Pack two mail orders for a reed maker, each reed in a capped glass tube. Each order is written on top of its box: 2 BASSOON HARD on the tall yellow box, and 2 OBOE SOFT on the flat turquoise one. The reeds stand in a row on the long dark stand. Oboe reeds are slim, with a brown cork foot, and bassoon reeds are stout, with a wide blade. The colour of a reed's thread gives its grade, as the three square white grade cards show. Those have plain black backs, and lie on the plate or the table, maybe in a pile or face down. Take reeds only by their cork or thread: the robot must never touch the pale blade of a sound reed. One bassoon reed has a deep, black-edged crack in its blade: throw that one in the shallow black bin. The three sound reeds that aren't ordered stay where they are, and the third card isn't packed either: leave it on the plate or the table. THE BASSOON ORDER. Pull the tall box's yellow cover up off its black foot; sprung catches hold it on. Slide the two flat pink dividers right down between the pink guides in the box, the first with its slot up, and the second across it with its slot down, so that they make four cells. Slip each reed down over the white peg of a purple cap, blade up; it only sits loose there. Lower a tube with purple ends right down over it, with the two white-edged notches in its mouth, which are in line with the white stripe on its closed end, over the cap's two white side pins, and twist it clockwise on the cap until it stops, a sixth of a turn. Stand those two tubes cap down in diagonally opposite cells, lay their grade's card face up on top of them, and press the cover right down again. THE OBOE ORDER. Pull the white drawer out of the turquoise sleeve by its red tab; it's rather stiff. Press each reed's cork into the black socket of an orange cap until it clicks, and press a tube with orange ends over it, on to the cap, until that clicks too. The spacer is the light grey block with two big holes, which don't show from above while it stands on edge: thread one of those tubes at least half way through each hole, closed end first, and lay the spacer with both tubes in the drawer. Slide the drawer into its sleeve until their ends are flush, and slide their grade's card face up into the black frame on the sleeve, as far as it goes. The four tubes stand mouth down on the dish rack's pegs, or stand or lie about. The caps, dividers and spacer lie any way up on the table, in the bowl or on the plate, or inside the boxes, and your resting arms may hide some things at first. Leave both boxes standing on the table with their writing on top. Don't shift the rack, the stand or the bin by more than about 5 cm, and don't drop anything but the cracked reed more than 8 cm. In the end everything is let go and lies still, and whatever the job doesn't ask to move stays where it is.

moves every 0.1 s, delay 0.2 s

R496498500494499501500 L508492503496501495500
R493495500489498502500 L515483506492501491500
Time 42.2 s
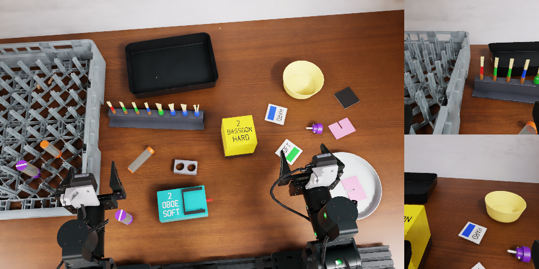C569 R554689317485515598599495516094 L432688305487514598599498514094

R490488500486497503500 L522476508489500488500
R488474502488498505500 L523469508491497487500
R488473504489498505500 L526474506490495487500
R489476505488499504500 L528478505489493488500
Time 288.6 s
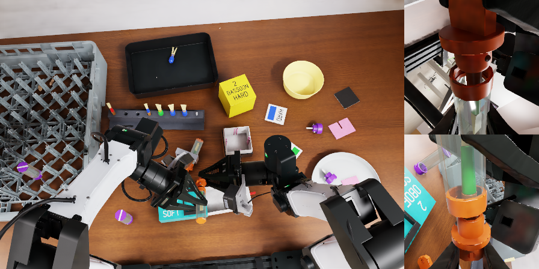C569 R494697301401516498485414549019 L496688283581542459557428538021

R501501502
hold
hold
hold
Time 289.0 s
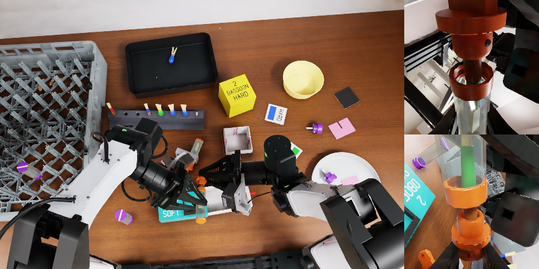C569 R494698302402517500485415550019 L496688283581542459557428539021

hold
hold
R501501498
R501501498
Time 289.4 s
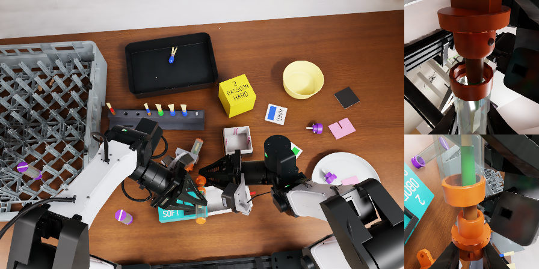C569 R494697303401517500485414549019 L496688283581542459557428539021

R501501498 L500500502
L500501503
L500502505
L500502505
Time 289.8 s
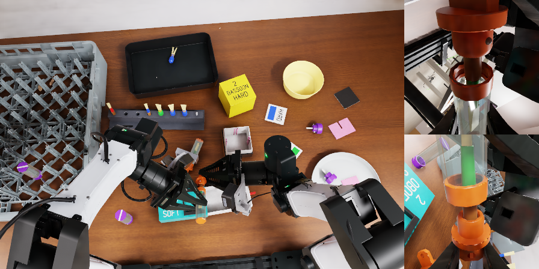C569 R494698302401517500485414549019 L496688283581542459557428539021

L500502505
L500503504
L500502503
L500502502
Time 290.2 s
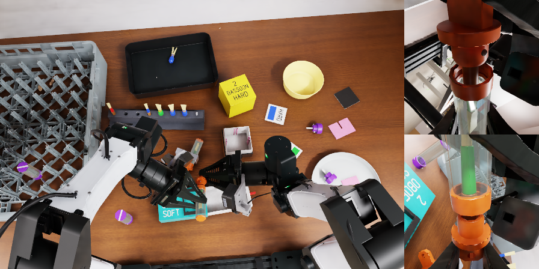C569 R494698302401517500485414549019 L496688284581542459557428539021

hold
hold
hold
hold
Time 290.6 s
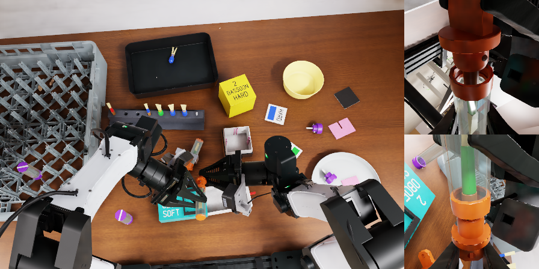C569 R494698302401517500485414550019 L496688285581542459557427539021

L501501502
L501501502
L501502502
L501502502
L501502502
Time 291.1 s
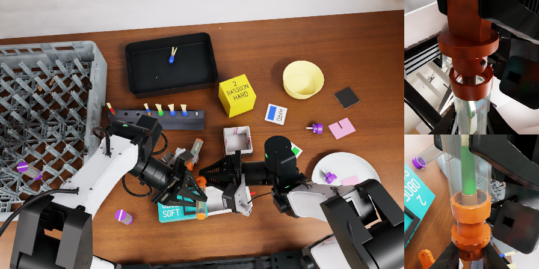C569 R494698302401517500485414550019 L496688285581542459557428539021

L500502503
L500502503
L500502503
L500501502
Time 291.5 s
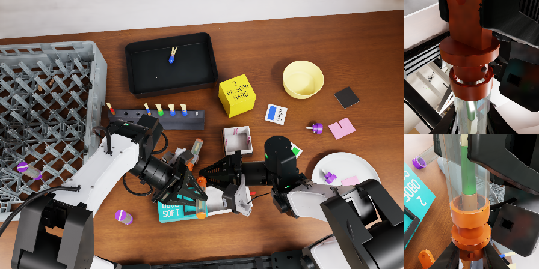C569 R494698302401517500485414550019 L496689286581541459557428540021

hold
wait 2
L500503503
L500504505
L500504506
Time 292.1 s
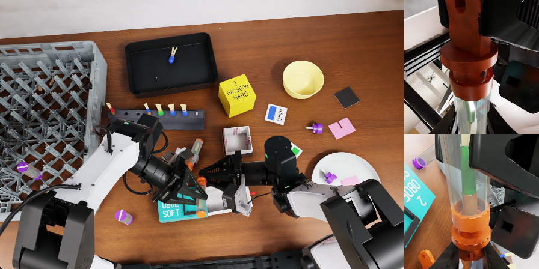C569 R494698302401517500485414550019 L496689286581541459557428540021

L500505507
L500505508
R499499497 L500506508
R499499498 L500505508
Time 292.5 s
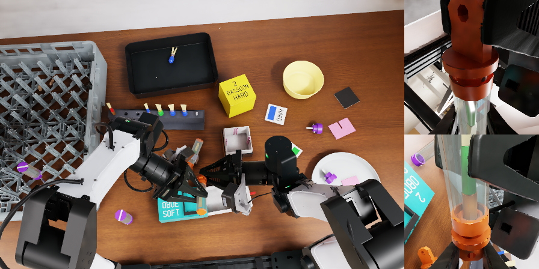C569 R495698303402517502486414550019 L496690288581541459557428540021

R499499497 L500506509
R499499497 L500507509
R499499495500497501500 L500507507
R498498494500496501500 L500500500500500500490
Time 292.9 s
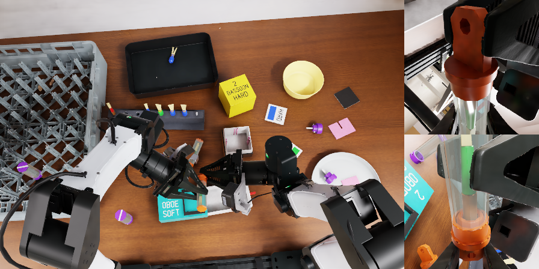C569 R495698304402518504486414550019 L496691290581540458556428541021

R498498494500496501500 L500500500
R498498494500496501500
R498498495500496501500
R498498495500497501500
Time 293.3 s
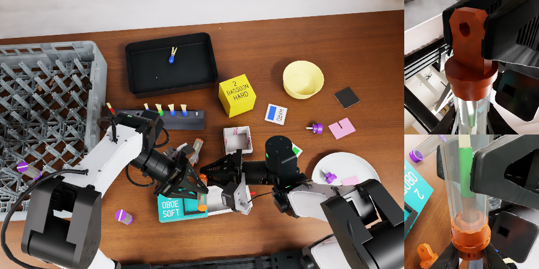C569 R495698304402518504486414550019 L496690290582539458556428542021

R498499495500497501500 L500501501
R498499496500497501500 L500501502
R499499495 L500501502501500500514
R499499496 L500502502501500500514
R499499496 L500502502502500500511
R501502508501504499500
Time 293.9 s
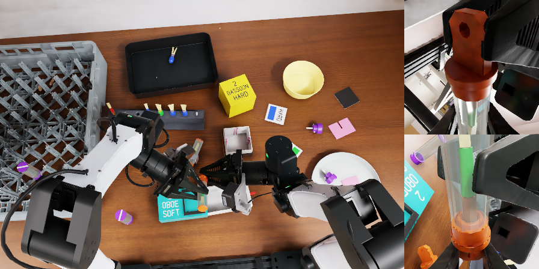C569 R494697300401516496484415550019 L496690290582539458556428541033

R501504513501507498500
R501504513501508497500 L499501499
R501505513501507497500 L489497505
R501504511501506498500 L479492513
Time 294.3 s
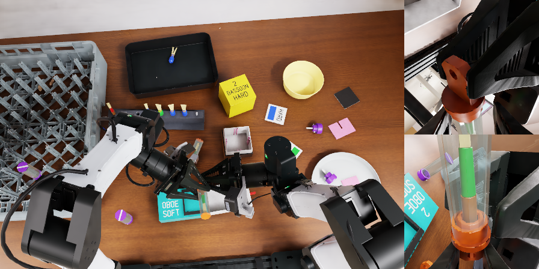C569 R494696299401515495484414549019 L497690290582540459556428541033

R501503508501505498500 L472490518503501501500
R501502506500503499500 L471491518507502500500
R510502516500508499500 L477500513506503505500
R518502527500513499500 L483508509504504510500
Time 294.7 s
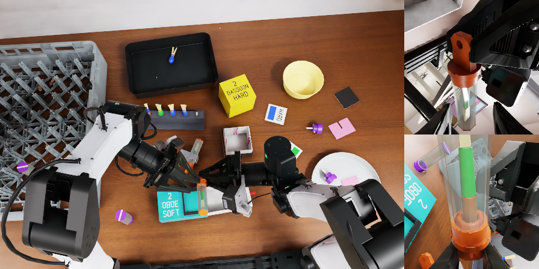C569 R494697302401517500485414549019 L489686295583539460555430545033

R522503530500515498500 L488511504501503513500
R525502530500515499500 L491513500497502517500
R529501529500514500500 L493514499494501519500
R528500527500513500500 L496513498493501519500
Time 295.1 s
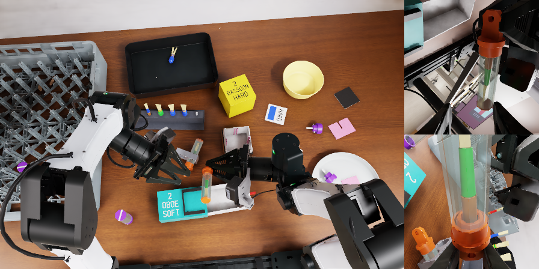C569 R500698311403519514491414551019 L484688299578548460562433540033

R530500524500513500500 L496514498493499520500
R532499524500513500500 L496515499493498521500
R531499522500512500500 L495514499493497521500
R532499520501512500500 L495515502493496523500
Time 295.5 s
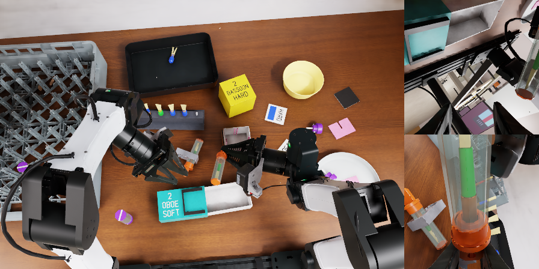C569 R511699320407519530500415552019 L483692299569559458572446543033

R533498520501512501500 L495517503494494526500
R523498513501508501500 L495518506495492528500
R510498505501503501500 L494518507495490529500
R502499500 L494517509496488529500
